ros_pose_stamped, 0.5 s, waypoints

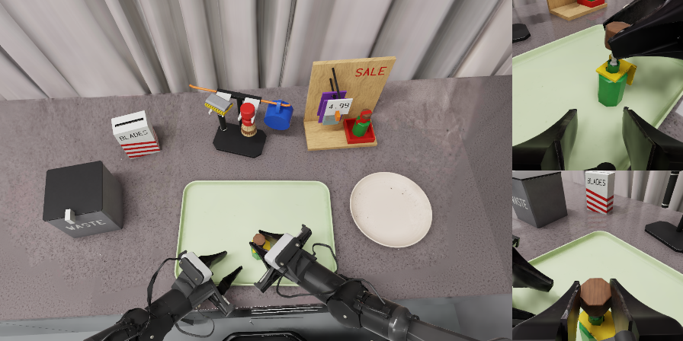R 232 -7 106, 62 70 -34, 75 -67 -1, 25. L 194 62 56, 60 -65 -46, -74 -68 0, 41. Camera 17 -8 848, 46 0 -89, -3 -100 -2
right_pose: {position: {x: 0.2323, y: -0.0073, z: 0.1058}, orientation: {x: -0.748, y: -0.332, z: -0.523, w: 0.238}}
right_gripper: {position: 0.0251}
left_pose: {position: {x: 0.1936, y: 0.0619, z: 0.0559}, orientation: {x: 0.783, y: -0.344, z: 0.474, w: 0.210}}
left_gripper: {position: 0.0412}

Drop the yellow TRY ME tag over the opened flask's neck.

right_pose: {position: {x: 0.2264, y: -0.0111, z: 0.0728}, orientation: {x: -0.760, y: -0.342, z: -0.501, w: 0.233}}
right_gripper: {position: 0.0147}
left_pose: {position: {x: 0.1935, y: 0.0620, z: 0.0559}, orientation: {x: 0.783, y: -0.344, z: 0.474, w: 0.210}}
left_gripper: {position: 0.0422}
